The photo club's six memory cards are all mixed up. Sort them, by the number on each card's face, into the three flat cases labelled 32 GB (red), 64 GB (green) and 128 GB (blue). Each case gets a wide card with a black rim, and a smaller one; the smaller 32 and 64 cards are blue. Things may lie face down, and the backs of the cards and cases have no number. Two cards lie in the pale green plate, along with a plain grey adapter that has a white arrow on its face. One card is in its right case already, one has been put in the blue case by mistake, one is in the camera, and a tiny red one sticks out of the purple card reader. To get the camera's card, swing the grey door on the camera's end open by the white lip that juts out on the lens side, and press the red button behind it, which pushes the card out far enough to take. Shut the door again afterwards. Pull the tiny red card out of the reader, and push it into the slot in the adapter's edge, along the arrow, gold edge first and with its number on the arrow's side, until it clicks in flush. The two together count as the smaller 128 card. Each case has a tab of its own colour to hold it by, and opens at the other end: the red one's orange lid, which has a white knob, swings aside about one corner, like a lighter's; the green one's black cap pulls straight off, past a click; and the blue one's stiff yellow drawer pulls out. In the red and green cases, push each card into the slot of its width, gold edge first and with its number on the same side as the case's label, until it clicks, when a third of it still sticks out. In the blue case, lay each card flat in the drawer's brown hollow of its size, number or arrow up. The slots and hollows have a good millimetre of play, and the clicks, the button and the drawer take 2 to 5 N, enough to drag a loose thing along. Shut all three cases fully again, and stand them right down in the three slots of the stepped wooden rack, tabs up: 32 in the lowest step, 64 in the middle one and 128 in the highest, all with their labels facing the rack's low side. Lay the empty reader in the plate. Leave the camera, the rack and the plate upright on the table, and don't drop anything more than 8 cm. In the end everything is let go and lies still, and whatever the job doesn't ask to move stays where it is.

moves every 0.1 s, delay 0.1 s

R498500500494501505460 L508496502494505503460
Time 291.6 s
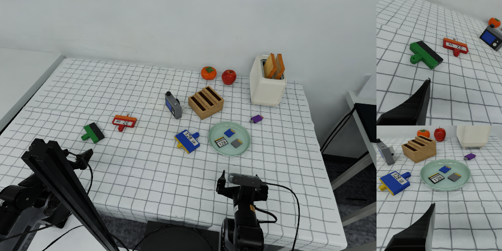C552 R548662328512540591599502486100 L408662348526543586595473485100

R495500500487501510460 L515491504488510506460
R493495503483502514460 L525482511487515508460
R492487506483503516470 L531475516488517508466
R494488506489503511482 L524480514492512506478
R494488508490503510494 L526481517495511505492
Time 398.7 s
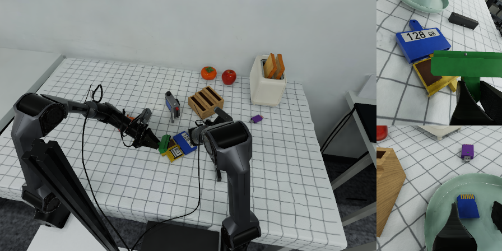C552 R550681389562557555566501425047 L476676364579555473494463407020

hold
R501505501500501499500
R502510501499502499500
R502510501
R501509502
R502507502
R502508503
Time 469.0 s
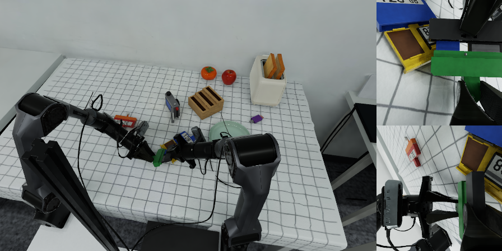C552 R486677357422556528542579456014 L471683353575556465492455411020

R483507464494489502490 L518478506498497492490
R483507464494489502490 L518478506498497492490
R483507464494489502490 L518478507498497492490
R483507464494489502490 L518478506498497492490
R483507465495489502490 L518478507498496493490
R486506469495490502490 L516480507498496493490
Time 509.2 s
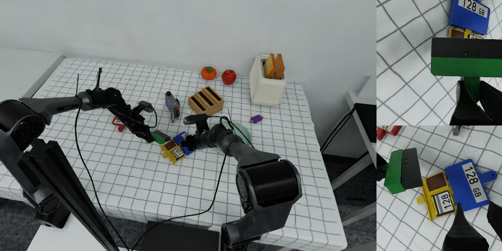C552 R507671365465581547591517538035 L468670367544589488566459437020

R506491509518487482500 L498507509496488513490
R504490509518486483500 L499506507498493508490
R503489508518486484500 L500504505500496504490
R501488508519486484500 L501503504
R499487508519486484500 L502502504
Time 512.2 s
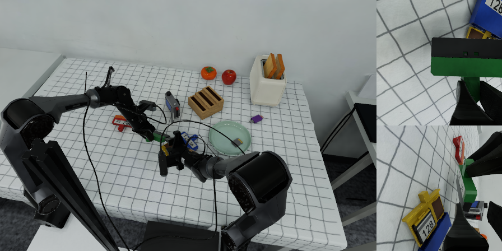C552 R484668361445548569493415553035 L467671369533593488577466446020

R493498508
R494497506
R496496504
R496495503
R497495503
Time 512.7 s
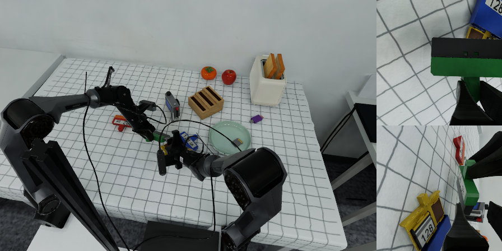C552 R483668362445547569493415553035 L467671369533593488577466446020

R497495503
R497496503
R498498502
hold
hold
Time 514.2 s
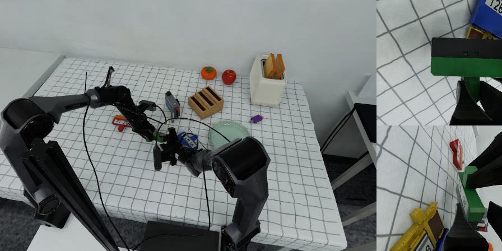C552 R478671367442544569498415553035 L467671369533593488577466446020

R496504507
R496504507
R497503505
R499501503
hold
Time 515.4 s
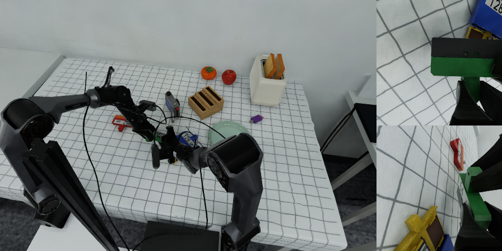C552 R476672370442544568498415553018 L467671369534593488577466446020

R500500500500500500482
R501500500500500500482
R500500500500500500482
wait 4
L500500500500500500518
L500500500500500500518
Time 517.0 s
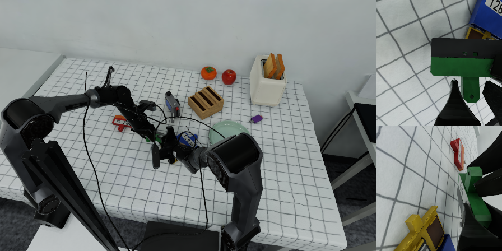C552 R476672370442545568498416553018 L467670370534593489577466446037

L489477502
L487481501501499501500
L483494504503496502500
L480502508506494503500
R510499504 L472511513509490504500
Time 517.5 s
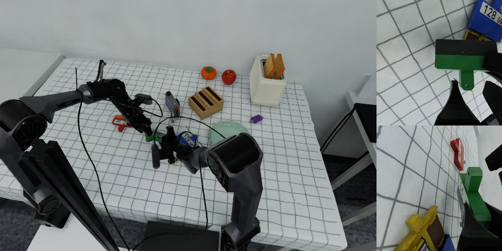C552 R476672370442545568498415553018 L462666372533594494579469447037

R519498507 L467515519512487504500
R518494508501501502490 L464517523515486505500
R512490506502501503490 L463517525516485505500
R505489504502500504490 L471512520513488504500
R503481508502501506490 L471512520513488503500
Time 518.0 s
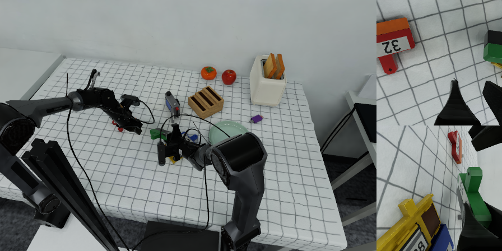C552 R481671373443543570499415553018 L449672379526595515588483457037

R501473512503502509490 L469513521514488503500
R500472513503503509490 L473511518512489503500
R502468520503504512490 L472511518512489503500
R504464525502504514490 L472511518512489504500
R504463526502504515490 L472511518512489503500
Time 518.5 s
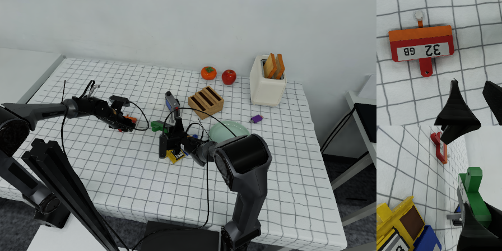C552 R483663379441536573511415551018 L439677386518593534595493469037

R506462528501505516490 L474510517511490503500
R509463530500505518490 L476510516511491503500
R511466529499505517490 L480510513509492502500
R514470530497504518490 L487509507506495501500
R516476531495504518490 L493506503502497501500
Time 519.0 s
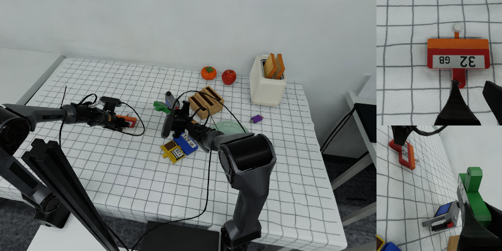C552 R486650391441524577533420550018 L429680393509587549598501480037

R515482528495504516490 L496505500
R518485528494504516490 L498504499
R522486530493504518490 L498503499
R520489526493503515490 L498503499
R523492526492503515490 L498503499
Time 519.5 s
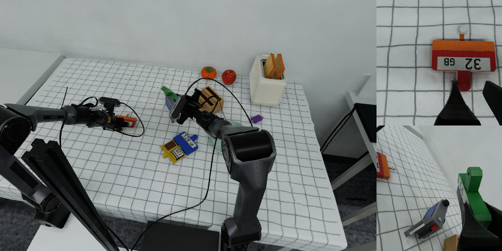C552 R494645403442518579553434554018 L429681393508587549598501481037

R526495527491503516490 L498503499
R523496523492503514490 L499502499
R526499522491503515490 L499502499
R528502522489504515490
R525502519491503513490
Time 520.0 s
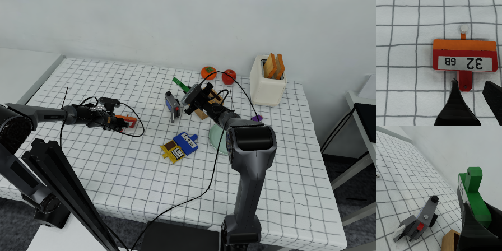C552 R506645414444517581568455558018 L429681393508587549598502482037

R528506518489503513490
R530509518488503514490
R526508516490503512490
R528512514489504512490
R527514513489504512490
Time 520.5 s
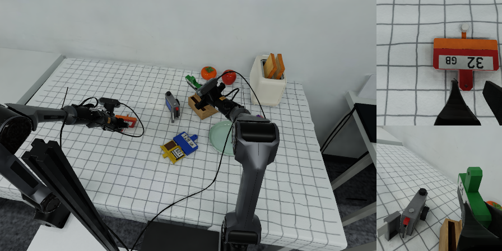C552 R516649420445521581577474559018 L429682393508587549598502482037

R526514512489504511490
R523514509491503509490
R517513506492502507490
R513511504494502506490
R510508504495501505490
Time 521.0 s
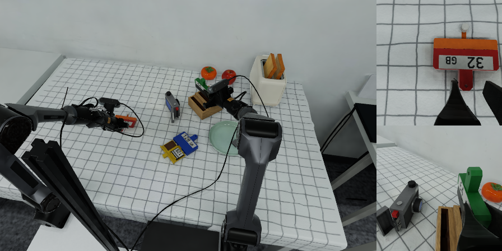C552 R525656423446525580582492557018 L429682393508587549598502482037

R509506503497501504490
R508504503497501503490
R507503503498501503490
R505501503
R505502502499501502490
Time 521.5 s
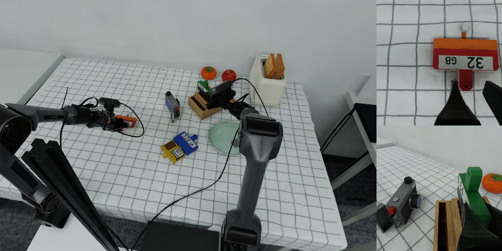C552 R527659424446527580583498556018 L429682393508587549598502482037

R505503502498501502490
R505502502
R504500502
R503498502
R502497501
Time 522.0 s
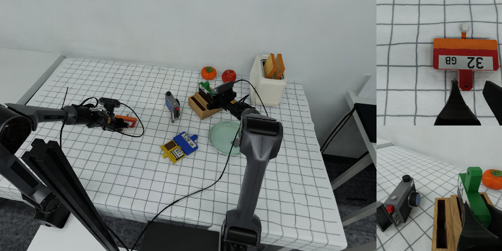C552 R528661424446528580583500556018 L429682393508587549598502482037

R502497501
R502498501
R501498501
hold
hold
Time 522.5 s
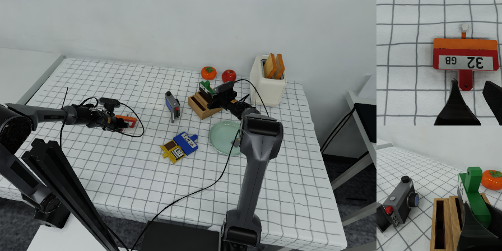C552 R529660424447528580583500555018 L429682393508587549598502482037

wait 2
R499504500 L501504503502500499500
R499508500 L502508505503500499500
R499507500 L502507505
R499507500 L502507504
R499506500 L502507503
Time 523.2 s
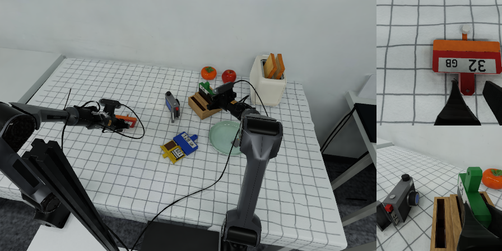C552 R529662424446528580583500556018 L429684395508586551598501482037

R499507499 L501509502
R499507499 L501508502501500499500
R499506499 L500508502
R499506499 L500508502
R499505498 L500507501
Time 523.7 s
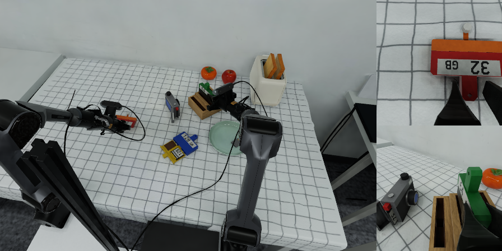C552 R529663424446527580583500556018 L429687395509585552598500481037

R499505498 L500504500
R499504498
R499504498
R499504499
R498503499
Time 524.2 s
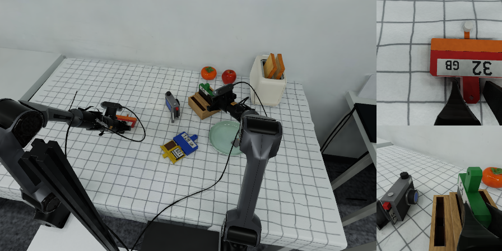C552 R529664424447528580583500555018 L430688395510585552598500482037

R498501499
hold
hold
hold
hold
R499499500 L499500500500500500464
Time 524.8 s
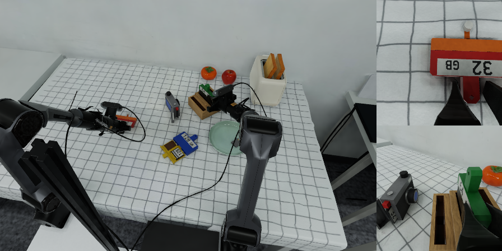C552 R529664424447528580583501555018 L429688395510585552598500482037

R499500500502500501490 L499500500500500500464
R499501499 L500500500500500500478
R499501499 L500500500500500500481
R499504500 L500500500500500500481
R499505500 L500500500500500500481
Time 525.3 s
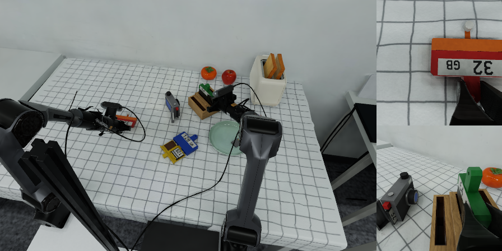C552 R529664424447526581584500555018 L429688395510585552598500482020

R499506500
R499506500
R499505500
R499505500
R499503500
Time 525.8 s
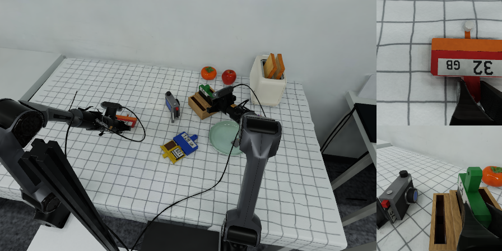C552 R529665424447526581584500555018 L429688395510585552598500482020

R499503500
R499502499
R499502499
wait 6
R500503500
R500506500
R500508501
R500510500
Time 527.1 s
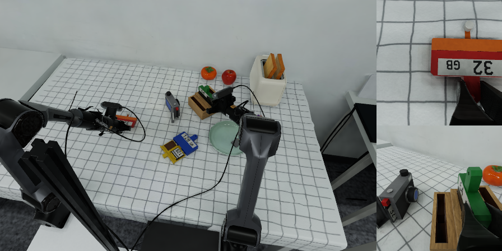C552 R528666424446525581583500555018 L429688395510585552598500482020

R500512500
R500511500
R500508500
R500506500
R501504500
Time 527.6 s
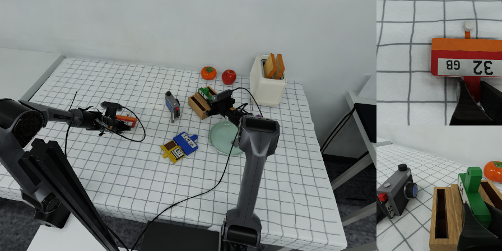C552 R528670424447526581583500555018 L429688395510585552598500482020

R500502500
hold
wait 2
R500502500 L500489499
R500502500 L499477497
R500502500500500500514 L500473496
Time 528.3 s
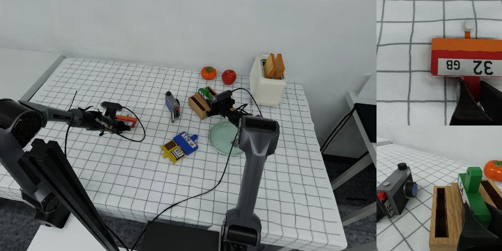C552 R528671424447526581583500555018 L429687395510585551598500481020

R500502500500500500509 L501473498500500500490
R506498490500500500508 L505480498500504499490
R514495481 L510485497499507499490
R519491474 L516488494499512498490
R520488472 L520488492498516498490
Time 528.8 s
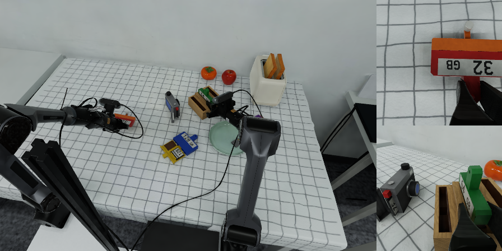C552 R530670419446525581584502555028 L430682392511587547597501475020

R515487477501500497500 L525487488497520497490
R510489483501500496500 L528486486496523497490
R502490488501503493500 L530486485496524497490
R497491490501505491500 L530486485496525497490
R492491488500508486500 L531486484496525496490
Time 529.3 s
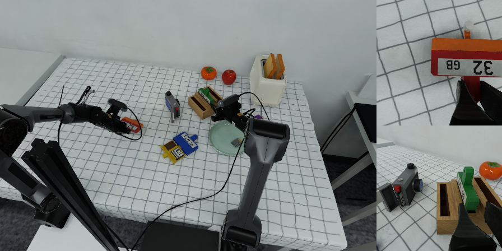C552 R533665412449526582584497553028 L439680385526591534585495448020

R488491487499509483500 L531485483496525496490
R484492484498510479500 L531486482495526497490
R482493483497510477500 L531487482495525497490
R480494480494509476500 L531489481494525497490
R478495477492507476500 L531490480494525497490
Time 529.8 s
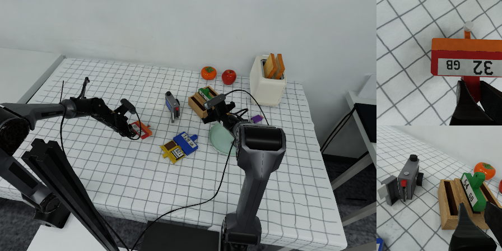C552 R524661406467538586585474545028 L449676378537592515562488423020

R475496473488504478500 L530490480494526497490
R473498471485502480500 L530490480494526497490
R483500478488501487500 L522492486496518497490
R481499479486497490500 L522492485495517497490
R477496479484495493500 L523491484495518497490
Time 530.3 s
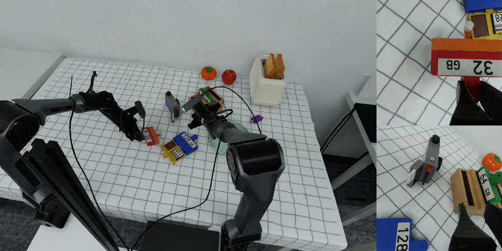C552 R513661396480560577577461550028 L459675372540591496535480408020

R473495476480491495500 L522491485495517497490
R470496474479488499500 L518492487496514497490
R469498474478485504500 L512494492498508498490
R470498474479484507500 L509494496499504498490
R472499476482483509500 L507494498
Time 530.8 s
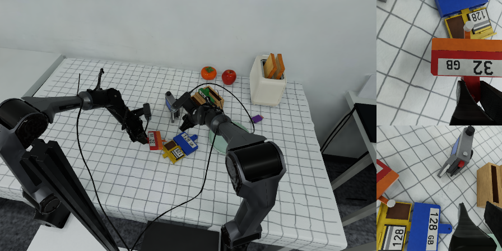C552 R501660386468577554566478571028 L463674368540591487522476405020

R475502478482483511500 L506495499
R478504480483483512500 L505495498
R478504481484483514500 L505495498
R479503481485484516500 L505496499
R479503482486484517500 L504496499
